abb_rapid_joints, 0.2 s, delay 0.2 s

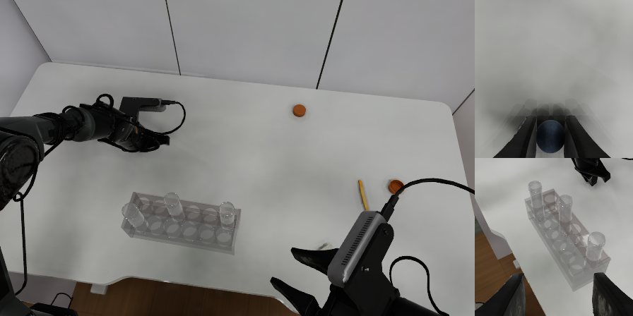R joints 59 35 -34 -1 35 1, 119 -106 294, 41 75 -52, 87 -50 -3, 41. L joints -7 122 -70 15 23 -27, 441 249 14, 34 3 -94, 8 -100 0, 16. Camera 19 -49 749, 49 6 -87, 13 -99 0
T_ROB_R: MoveAbsJ [58.7,34.7,-34.1,-1.4,34.8,1.5], vmax, fine, tool0;
T_ROB_R: g_MoveTo 41.2;
T_ROB_L: MoveAbsJ [-7.3,122.4,-69.7,15.2,22.7,-26.8], vmax, fine, tool0;
T_ROB_L: g_MoveTo 16.0;

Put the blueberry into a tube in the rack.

T_ROB_R: g_MoveTo 42.2;
T_ROB_L: MoveAbsJ [-7.9,118.7,-69.8,11.9,26.8,-21.8], vmax, fine, tool0;
T_ROB_L: g_MoveTo 15.4;
